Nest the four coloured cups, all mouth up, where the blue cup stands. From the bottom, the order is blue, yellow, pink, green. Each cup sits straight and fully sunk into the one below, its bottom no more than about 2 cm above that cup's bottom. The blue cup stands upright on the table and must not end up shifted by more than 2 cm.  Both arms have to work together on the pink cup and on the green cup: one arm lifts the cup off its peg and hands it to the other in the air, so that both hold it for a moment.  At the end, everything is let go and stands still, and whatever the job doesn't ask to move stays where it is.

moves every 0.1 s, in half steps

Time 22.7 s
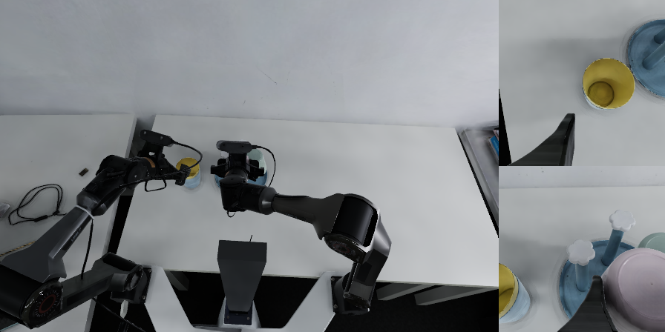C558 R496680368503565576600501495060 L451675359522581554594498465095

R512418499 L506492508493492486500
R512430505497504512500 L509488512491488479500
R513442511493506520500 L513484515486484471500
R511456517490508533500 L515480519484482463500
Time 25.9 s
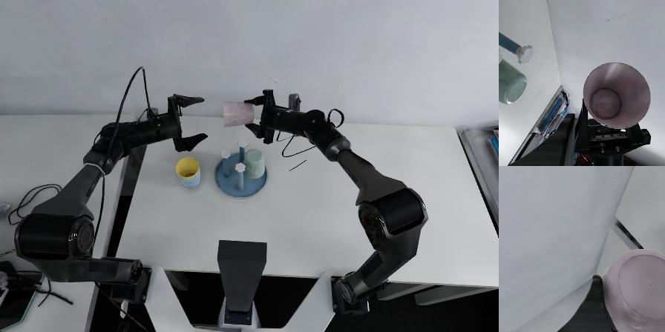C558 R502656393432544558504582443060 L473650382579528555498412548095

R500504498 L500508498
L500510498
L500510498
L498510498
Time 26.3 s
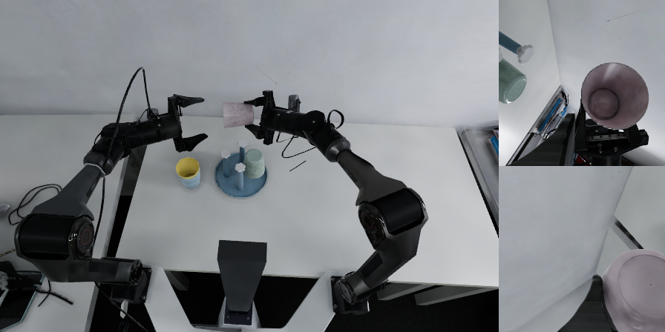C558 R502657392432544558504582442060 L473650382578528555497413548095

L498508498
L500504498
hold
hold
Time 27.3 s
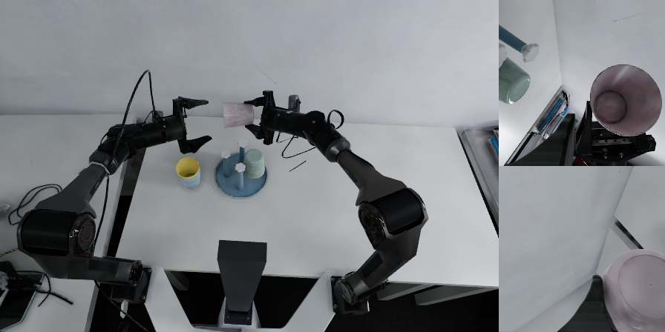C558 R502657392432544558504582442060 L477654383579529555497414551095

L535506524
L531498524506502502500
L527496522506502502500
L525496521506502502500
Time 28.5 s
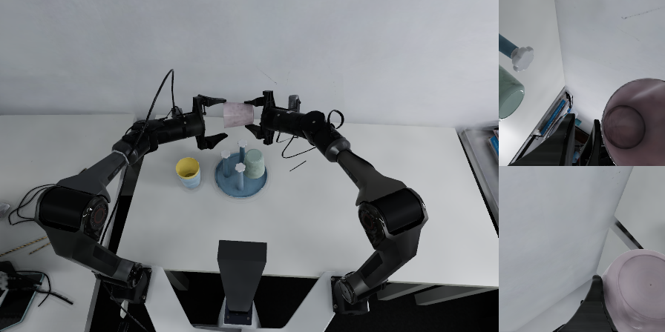C558 R502657392432544558504582442060 L487658389579530553498414551094

L504488506506500502495
L502488506506500502490
L502488504506502500490
L502488504506502500490
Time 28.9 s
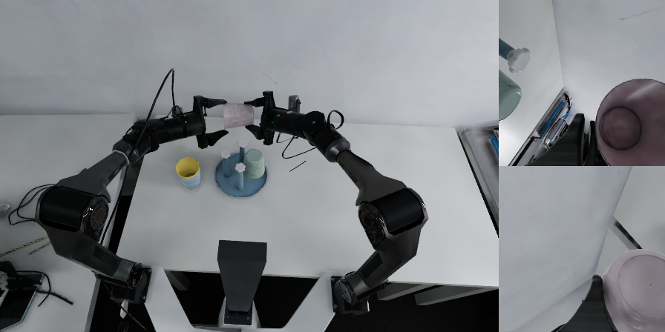C558 R502657392432545558504582442060 L487657390579530554498414550081

L502492502504502502490
L502494500502502502490
L502498500502502500490
L500500500500502500495
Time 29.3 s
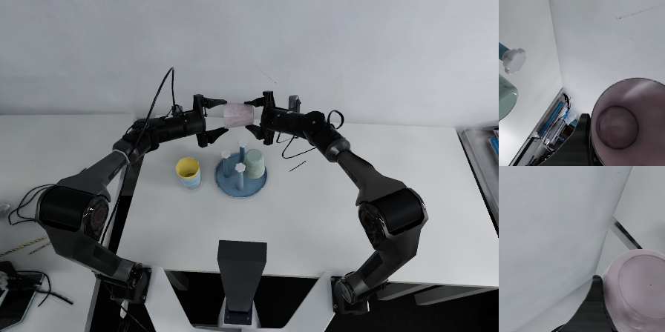C558 R502657392432545558504582442060 L487656390579529554498413550075

L500500498502502500495
L500500498502502500495
L500500498500502500505
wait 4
R498498500500498500522
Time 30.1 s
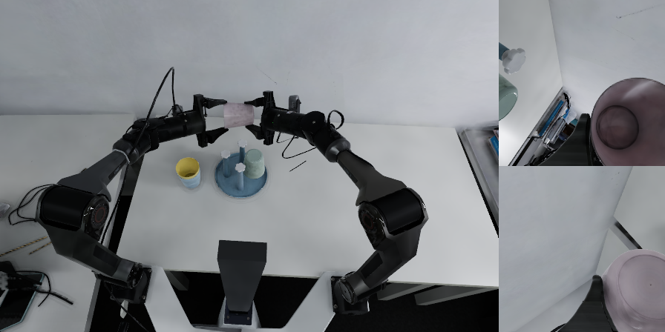C558 R502657392432544558504582442065 L487656390579529554498413549075

R498498500500498500522
R500500500500498500512
R500504498 L498500504
R500506498 L498500504
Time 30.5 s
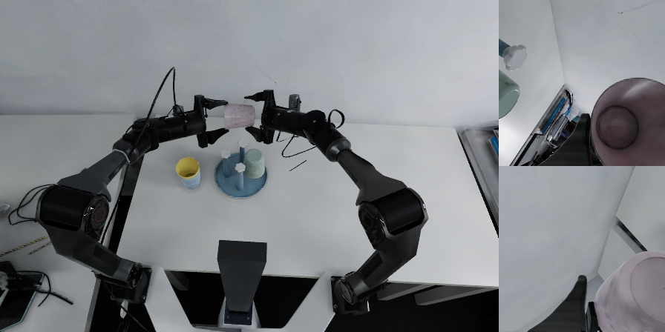C558 R502656393432544558503582442081 L488656389580529552500413549075

R500504498 L496500504
R504504500502498498500 L490500505500496502500
R508504500504496496500 L484500505502498506500
R524504499510490491500 L468502502507504516500
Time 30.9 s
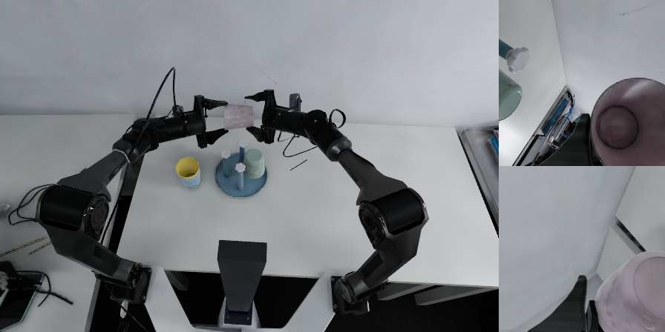C558 R503656393431544558506583444081 L487657390580531552502413549075

R536506498515482487500 L450500501511508523500
R542510496523476483500 L448502493514512531500
R540510492527472478500 L451504485518516535500
R525516485529468478500 L463506480520520537500
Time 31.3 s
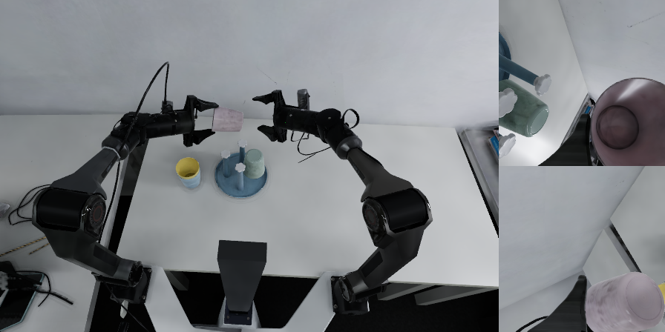C558 R510658393428544554520588456081 L478659389577541549520411542075

R513518481531468476500 L469508480520520539500
R507520478531468476500 L473508480520520541500
R505524478529468476500 L475508479523520543500
R505526480529468478495 L475508481523520543500
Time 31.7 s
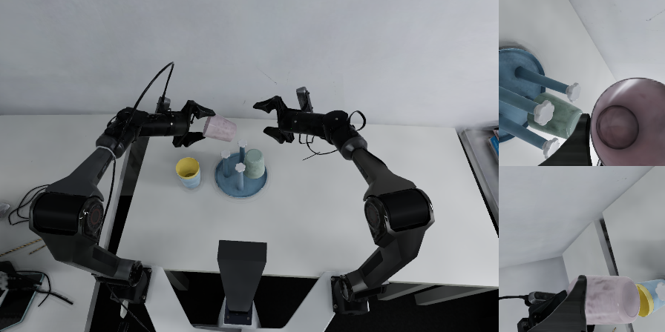C558 R512660391425544549538590478080 L474662386571553545544415530075

R507526482529468478495 L475510481523522543500
R505530482529468478500 L475510479522522541500
R505534482527468476500 L477510479522522541500
R505534482527468476500 L477508481522520541500
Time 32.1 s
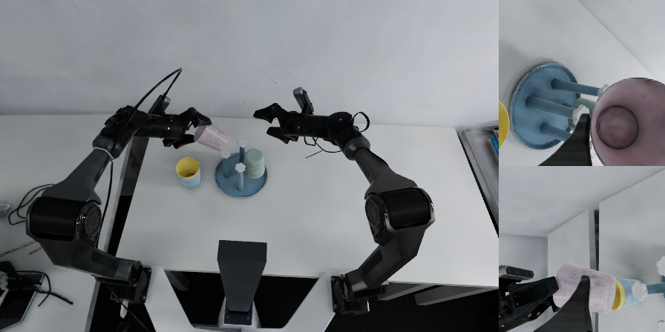C558 R513662388422545543550586502077 L469666383563565543565426515075

R505534482527468476500 L477508481522520541500
R507536480527466474500 L477508483523520543500
R509538479527466474500 L475510483525520543500
R509538479527466474500 L475510485525520543500
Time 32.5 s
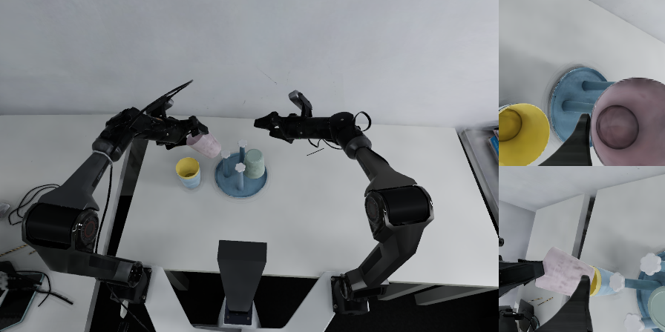C558 R514665386420548536558577525077 L466668380552574543582443499075

R507536480527468474500 L473512486524520541500
R507536480529468474500 L473516486522520541500
R507536480529468474500 L473518486522520541500
R509536481527466474500 L475516485523520543500
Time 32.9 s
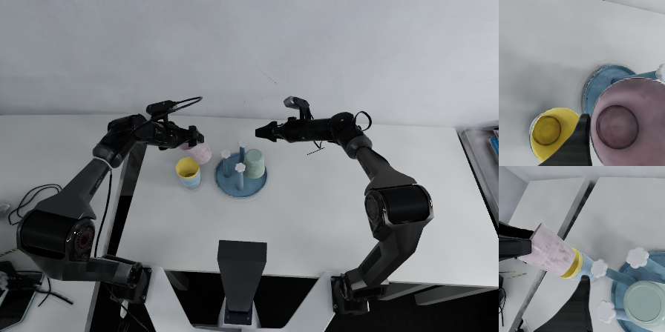C558 R515669384421553531561562549077 L461671378540580546592464484075

R509538479527466474500 L475516485523518543500
R509536479527466474500 L473514486522518541500
R507532482529468476500 L473514488522518539500
R507534482527468476500 L477510489520516533500
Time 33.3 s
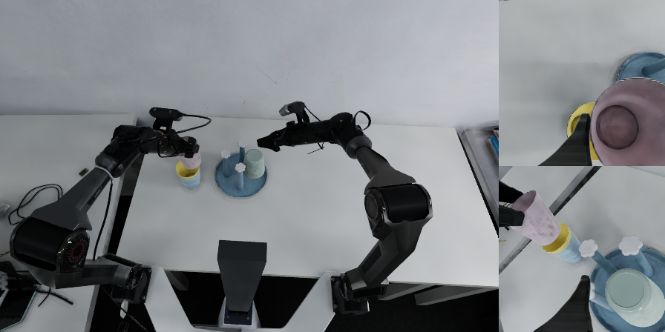C558 R516672381423558527557544569077 L457674375526583550595489470075

R507534480527466476500 L484508493518512527500
R507536478527466474500 L490502497513508517500
R507538478527466474500 L496498498510504507500
R505538478525468477500 L498496500508500502500
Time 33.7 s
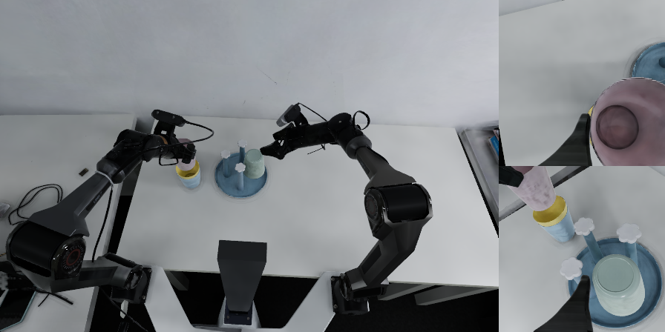C558 R518676379426563524548524584077 L455675374520582553594500465075

R503534478523470479500 L502496500
R503528482517476483500 L502496500
R501524484517478483500 L502496500
R501524484517478483500 L502496502
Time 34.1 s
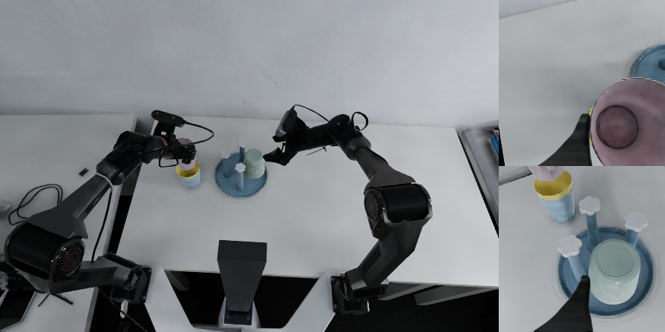C558 R519679377429567521537510592077 L455675374520581555594500465075

R501522484515482485500
R501518486513486487500
R501514488511488489500
R500510492508492492500
